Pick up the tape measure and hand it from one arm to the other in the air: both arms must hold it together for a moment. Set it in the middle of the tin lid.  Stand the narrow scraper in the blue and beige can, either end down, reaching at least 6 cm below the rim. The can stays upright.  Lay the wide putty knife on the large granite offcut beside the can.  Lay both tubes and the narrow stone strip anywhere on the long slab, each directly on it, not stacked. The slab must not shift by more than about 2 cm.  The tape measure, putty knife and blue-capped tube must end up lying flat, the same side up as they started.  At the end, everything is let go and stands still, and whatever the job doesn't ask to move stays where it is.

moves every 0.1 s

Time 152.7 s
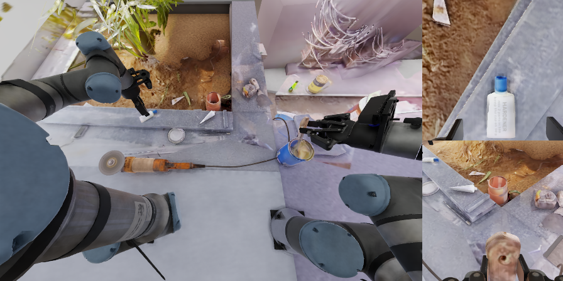C568 R576606306446567551570501572033 L417642350500600500551500414087

R507520494
R507521494
R507521494
R507521494
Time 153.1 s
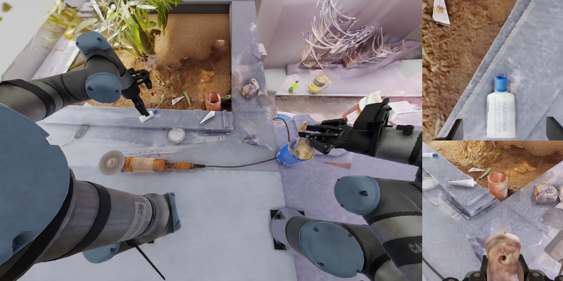C568 R578611304446567551570501572033 L417642350500600500551500414087

R507521494
R507521494
R507520494
R507520493
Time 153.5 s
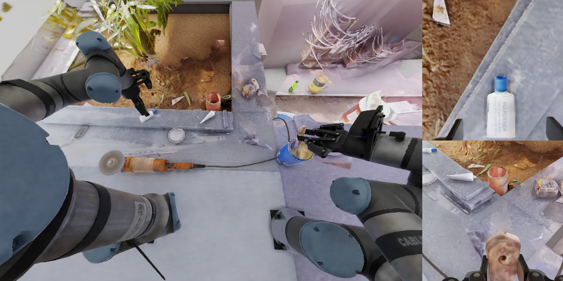C568 R580616303446567551570501572033 L417642350500600500551500414087

R507520493
R507520494
R506517495
R505515496
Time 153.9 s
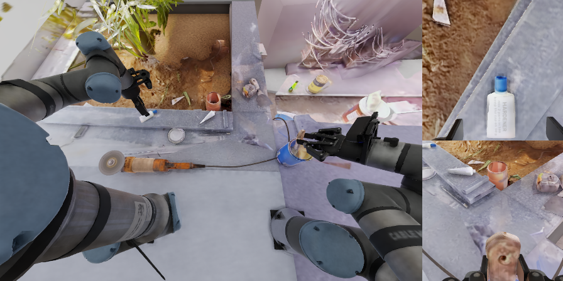C568 R581620302446567551570501572033 L417642350500600500551500414087

R504510497
R502507498
R501504498500500500527
R501502499500500500527
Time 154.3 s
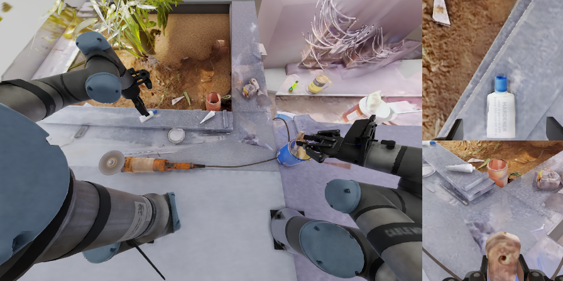C568 R582622301446567551570501572033 L417642350500600500551500414087

R501501499500500500527
R501501500500500500527
R501495499500500500521
R502490498500500500505
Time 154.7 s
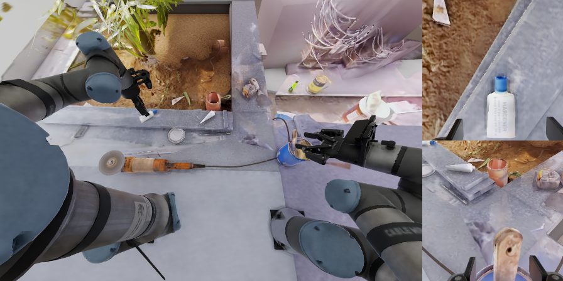C568 R582623301446567551570501572060 L417642350500600500551500414087

R502485497
R503480498
R503479497
R504478497
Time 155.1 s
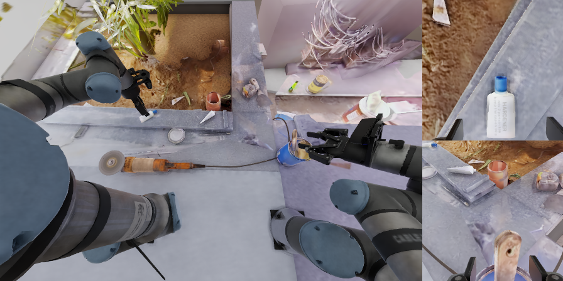C568 R583619300446567551570501572060 L417642350500600500551500414087

R504478497
R504477497
R504477497501500499506
R504477497501500499506
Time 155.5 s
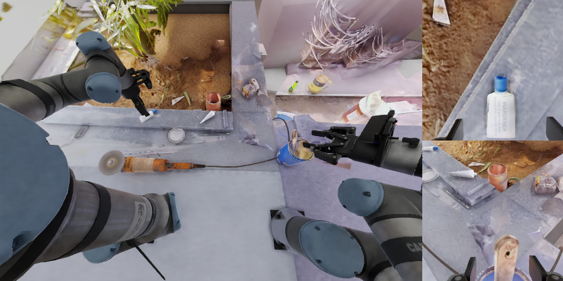C568 R584614299446567551570501572060 L417642350500600500551500414087

R503482498501500500506
R502487499500500500506
R501492500
R500495500
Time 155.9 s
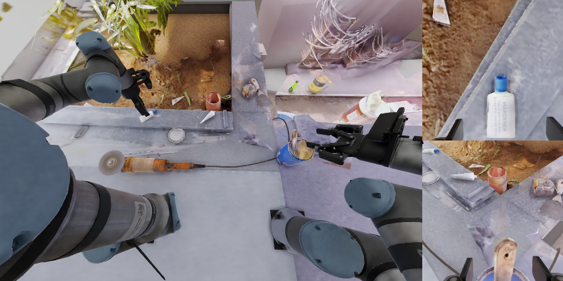C568 R584611299446567551570500572066 L417642350500600500551500414087

R500497500
R500497500
R500498501
hold
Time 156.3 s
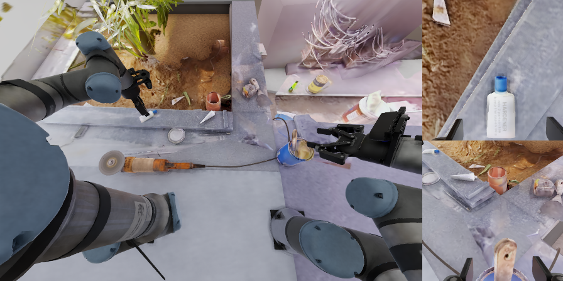C568 R584610299446567551570500572066 L417642350500600500551500414087

hold
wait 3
R500500502
R502498507498501500500
R504494516495501500500
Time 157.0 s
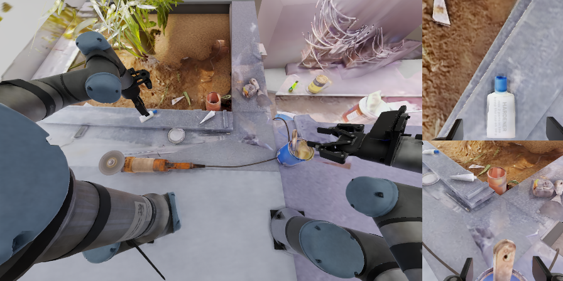C568 R584610299447567551570501572066 L417642350500600500551500414087

R506490528492502499500
R508486540488503499500
R509484553485504499500
R510483566482505498500
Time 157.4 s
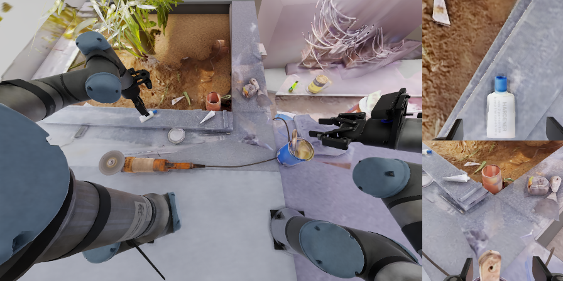C568 R586607308448572546571506570066 L417642350500600500551500414087

R509484578480506497500
R508486588477507496500
R505491597475508495500
R502496605474508493500
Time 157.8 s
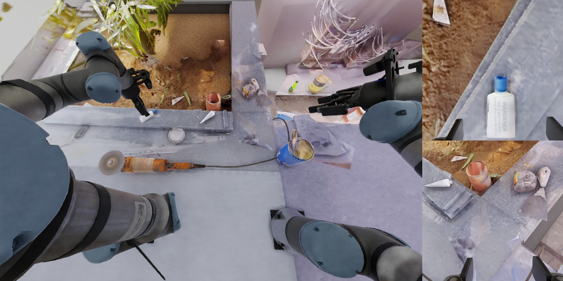C568 R588603329453581535575517563066 L417642350500600500551500414087

R497503611473509492500
R492511614473509490500
R486520616473509488500
R481529615473509486500
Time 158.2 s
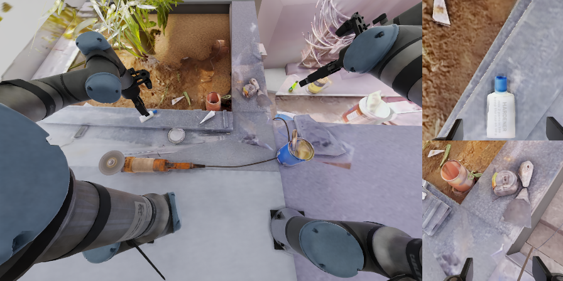C568 R587605356461590519581524553066 L417642350500600500551500414087

R475538612474508484500
R470546607475508483500
R466553600477507482500
R463558592478507481500
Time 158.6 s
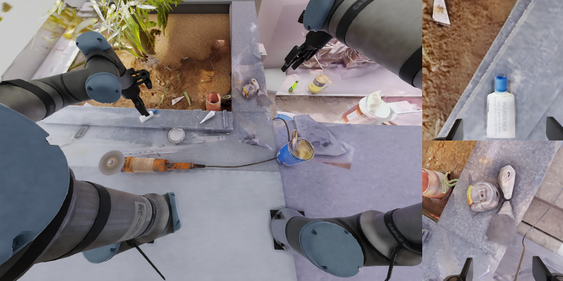C568 R581614383475597501588522542066 L417642350500600500551500414087

R461562582480506481500
R460564572482505480500
R460565562484504481500
R462563552486503482500
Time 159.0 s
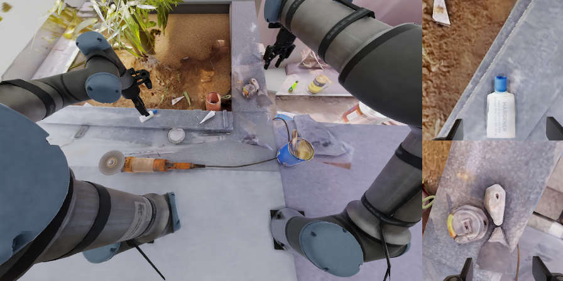C568 R571629401490599487593514535066 L417642350500600500551500414087

R465560543488503483500
R469555534490502485500
R473547526492502487500
R479539518494501489500
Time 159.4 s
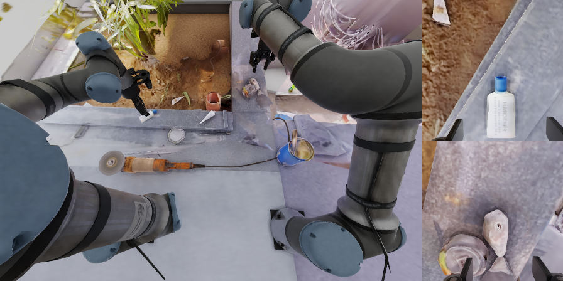C568 R563642411503598478594505533066 L417642350500600500551500414087

R485528512496501492500
R490518507498500495500
R495511504499500497500
R497506501
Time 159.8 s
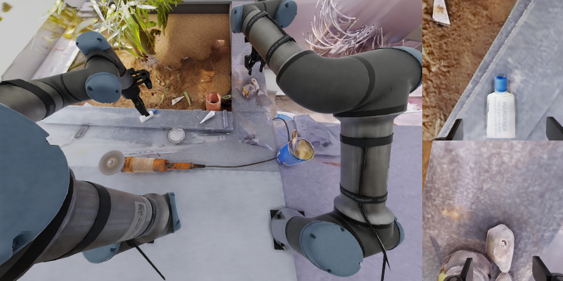C568 R560648413508597476595500532066 L417642350500600500551500414087

R499503500
hold
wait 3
R500505498499500500492
R501509496499499500492
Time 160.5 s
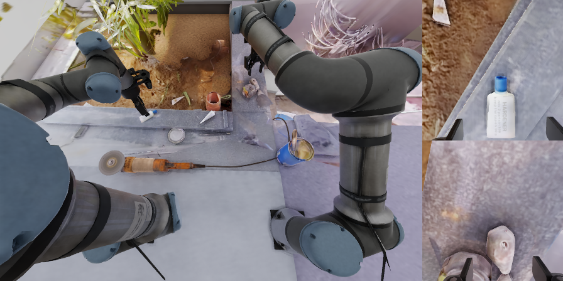C568 R560648413508597476595500532066 L417642350500600500551500414087

R501512495500499500492
R501514494
R501514495
R501511496
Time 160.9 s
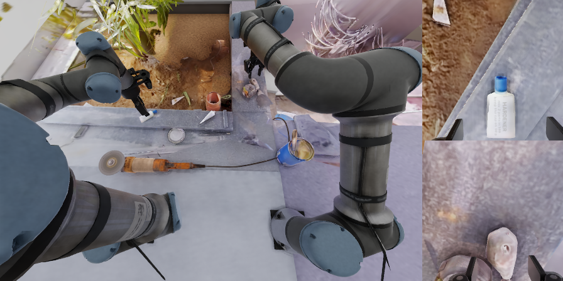C568 R561652412509596475594500533058 L417642350500600500551500414087

R501510496
R501510497
R501509497
R501509497
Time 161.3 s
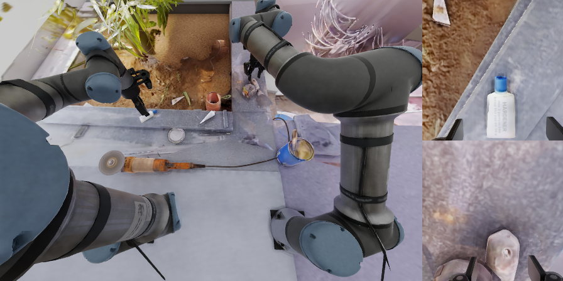C568 R561655411509597475594500533058 L417642350500600500551500414087

R501509497
R501509497
R501509497
R501509498
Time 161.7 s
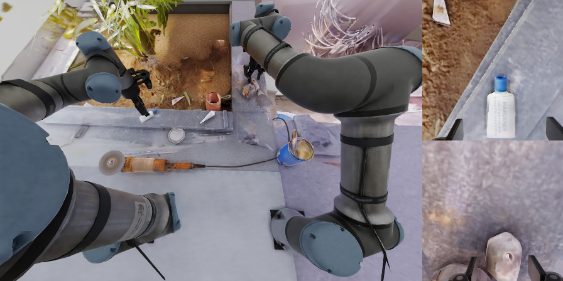C568 R561658410509597475594500533058 L417642350500600500551500414087

R501509498
R501509498
R501509498
R501509497
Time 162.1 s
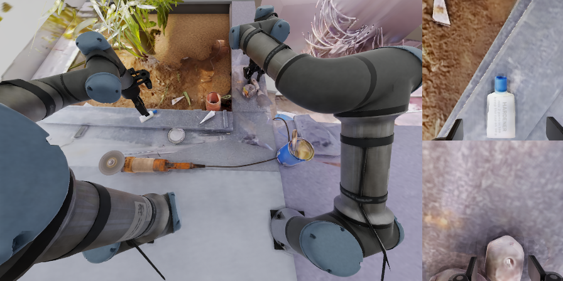C568 R561661409509597475594500533058 L417642350500600500551500414087

R501506498500499500460
R501504499500499500460
R501501499500499500460
hold
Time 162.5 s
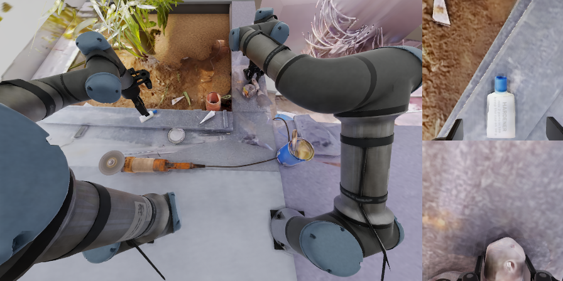C568 R561662409509597475594500533043 L417642350500600500551500414087

R500500500500500500460
R500500500500500500460
R500500500500500500460
R500500500500500500460
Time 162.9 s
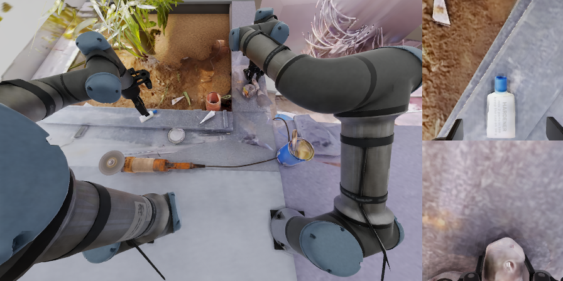C568 R561662409509596475594500534042 L417642350500600500551500414087

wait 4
R500495500
R500490500
R500485500
R500480500
R499476501
R499476501
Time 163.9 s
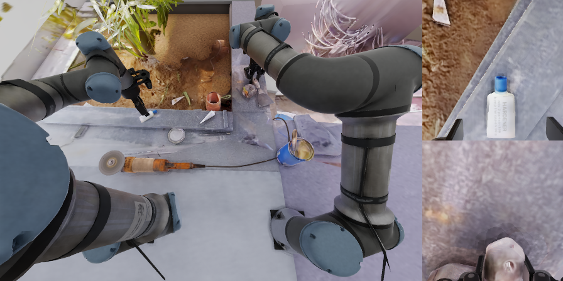C568 R562659408509596475594500534042 L417642350500600500551500414087

R499475501
R500475502
R500475502
R500475502
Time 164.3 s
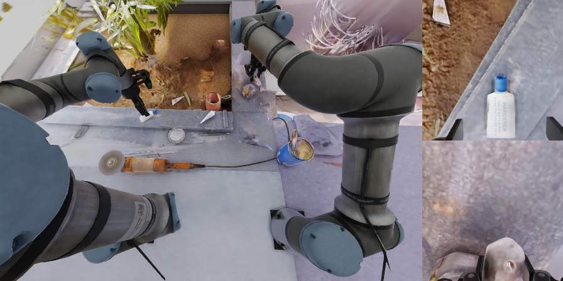C568 R561654409509596475594500534042 L417642350500600500551500414087

R500475501
R500475501
R500480501
R500486501
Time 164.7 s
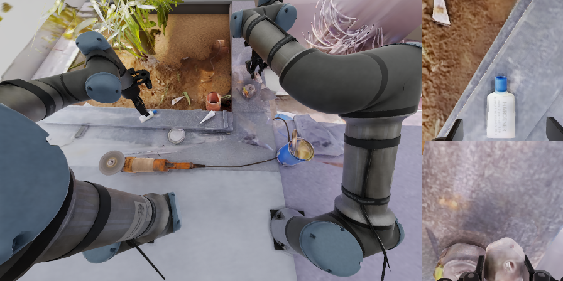C568 R561649409509596475594500534042 L417642350500600500551500414087

R500490501
R500493501
R500495501
R500496501
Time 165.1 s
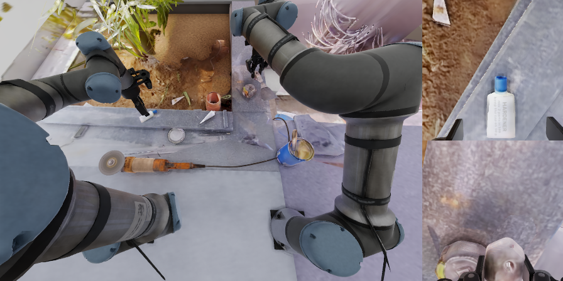C568 R561648409509596475594500534042 L417642350500600500551500414087

R500496501
R500497501
hold
hold
